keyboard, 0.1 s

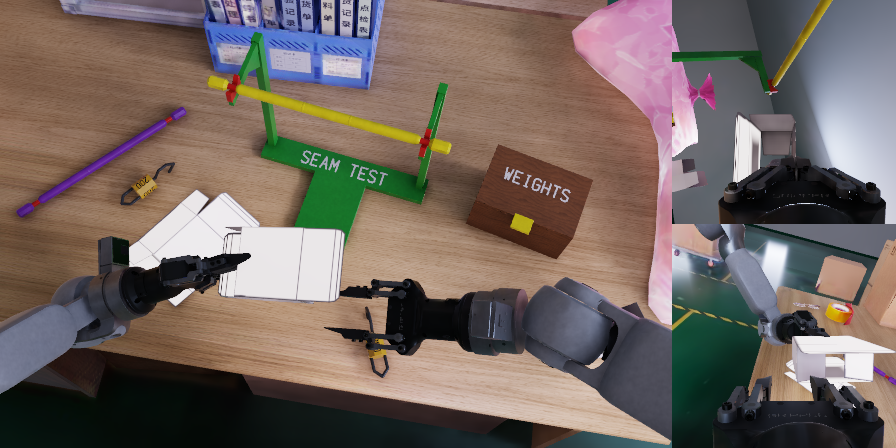R -3 940 271, -89 41 19, 10 -23 97, 41. L -121 949 350, 88 -46 11, -44 -88 -17, 2. Camera 1163, 0 92 39, 100 0 0

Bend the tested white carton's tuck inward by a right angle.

R> d3 r4 w4 x1 L> x2
